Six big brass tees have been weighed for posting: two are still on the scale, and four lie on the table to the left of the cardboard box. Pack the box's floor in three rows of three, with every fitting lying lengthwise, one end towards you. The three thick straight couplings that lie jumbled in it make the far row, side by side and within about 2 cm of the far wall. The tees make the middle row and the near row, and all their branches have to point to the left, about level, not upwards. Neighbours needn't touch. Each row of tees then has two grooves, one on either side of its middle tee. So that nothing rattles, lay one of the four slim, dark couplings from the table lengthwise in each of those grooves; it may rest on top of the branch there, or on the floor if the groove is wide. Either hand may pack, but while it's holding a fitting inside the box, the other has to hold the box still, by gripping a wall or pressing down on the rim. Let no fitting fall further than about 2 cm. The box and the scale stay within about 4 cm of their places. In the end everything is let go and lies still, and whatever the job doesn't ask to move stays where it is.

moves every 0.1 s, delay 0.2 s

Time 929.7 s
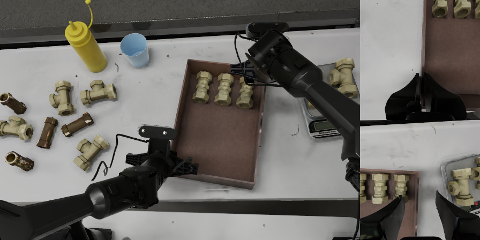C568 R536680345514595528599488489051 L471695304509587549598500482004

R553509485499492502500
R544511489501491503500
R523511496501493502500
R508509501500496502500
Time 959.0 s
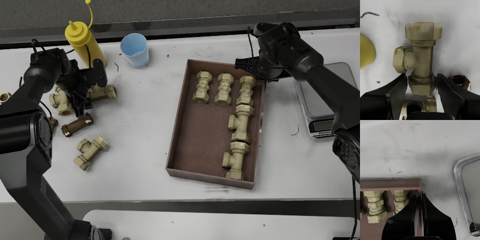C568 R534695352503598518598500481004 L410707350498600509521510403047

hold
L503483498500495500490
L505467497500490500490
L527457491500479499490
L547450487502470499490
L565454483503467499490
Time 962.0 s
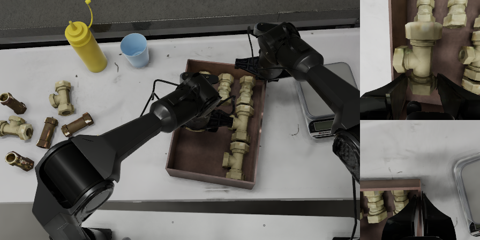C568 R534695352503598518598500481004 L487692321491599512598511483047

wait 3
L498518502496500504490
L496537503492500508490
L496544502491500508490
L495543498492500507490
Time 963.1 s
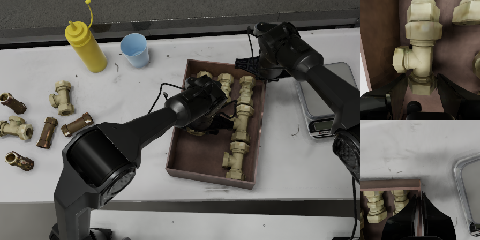C568 R534695352503598518598500481004 L487705323485599506597516481047

L497504496
L497504496
L497504496
L497504496
L497503496
L498502497
L499501498
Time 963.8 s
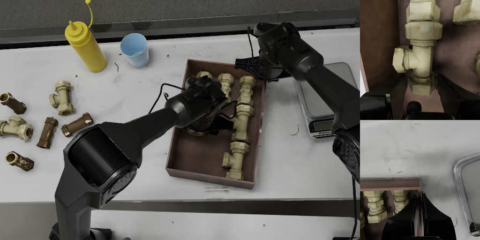C568 R534695352503598518598500481004 L487705322484599505597517481047

hold
hold
hold
L499500499499500501514
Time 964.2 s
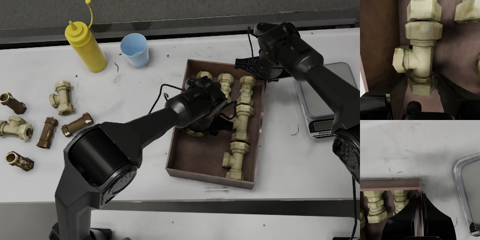C568 R534695352503598518598500481004 L487705322484599505597517481047

L499500499499500501506
hold
hold
hold
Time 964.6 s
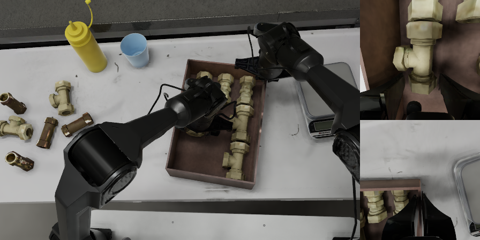C568 R534695352503598518598500481004 L486705322483598505597518481054

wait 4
L503483499504500496500
L507464499508500493500
L499442500512500489500
L489431501514499487500
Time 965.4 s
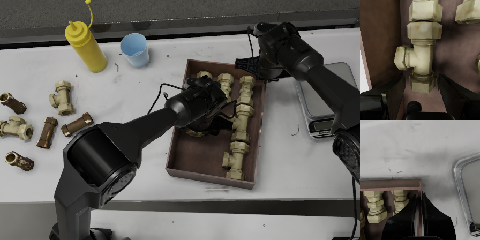C568 R534695352503598518598500481004 L487703322484599506597517482053

L468433506513497490500
L453439512512495492500
L439452517509492496500
L432462521507490498500
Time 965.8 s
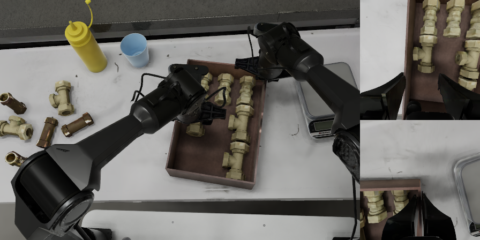C568 R534695352503598518598500481004 L482681324497598520599506487053

L428475523505488499500
L426483525505487500500
L425491527505487500500
L425496528504487501500
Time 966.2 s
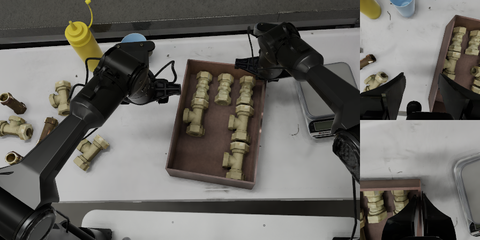C568 R534695352503598518598500481004 L458668331496596526600504501053

L426502530503487501500
L427505533503488501500
L427511537502490501500
L427514539502492501500
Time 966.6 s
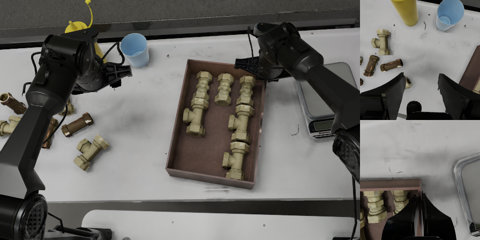C568 R534695352503598518598500481004 L429666339488596524597507522053

L428519539501494501500
L429523539501496501500
L440530537500501501500
L451535534499504501500
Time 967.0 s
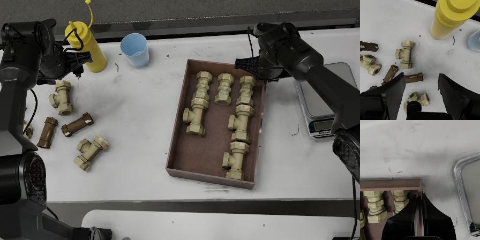C568 R534695352503598518598500481004 L408672348485597519595509531053

L473540526497506499500
L489541519496506498500
L498526514499504498500
L500509513503502499500
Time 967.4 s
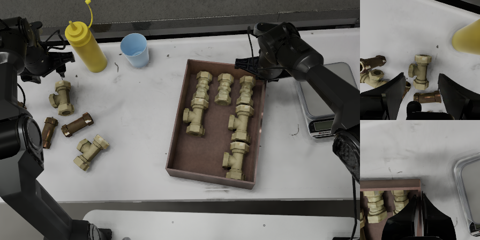C568 R534695352503598518598500481004 L393686355485598510595511528053

L500497513506501500500
L500493512507501500500
L500493511506501500500
L500494511506501500500
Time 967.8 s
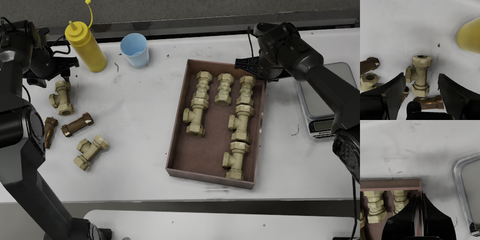C568 R534695352503598518598500481004 L393692355487599506596511525053

L499494509505501501500
L499495506504501501500
L500496503
L500497501
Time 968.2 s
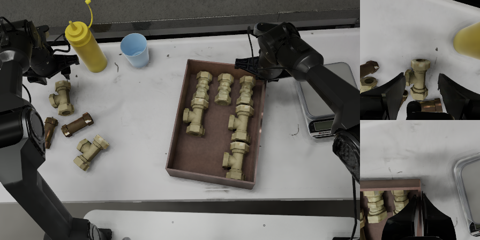C568 R534695352503598518598500481004 L393691357487599510596510525053

hold
hold
hold
hold
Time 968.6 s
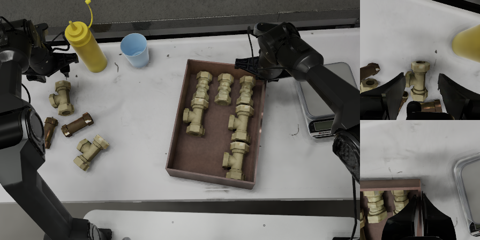C568 R534695352503598518598500481004 L393690358487598512596510525053

hold
hold
hold
hold
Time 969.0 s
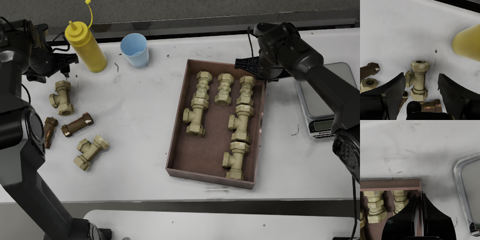C568 R534695352503598518598500481004 L393690358487598512596510525053

hold
L497521501497500499511
L495542502495500498511
L494550503494500498506
L494549501495499498500
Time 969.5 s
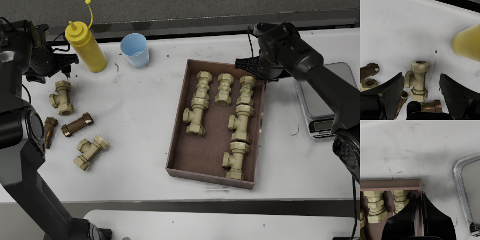C568 R534695352503598518598500481004 L393692358487598511596510525060

L496531500497499499500
L497515500
L498506499
L498504498
